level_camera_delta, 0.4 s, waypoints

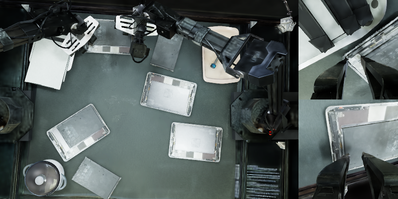R -35 797 308, -33 94 4, -94 -33 2, 19. L -189 823 258, 0 100 0, 65 0 76, 21. Camera 840, 6 100 7, 100 -6 0

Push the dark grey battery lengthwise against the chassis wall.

R510506503500500498490 L501500501500500500493
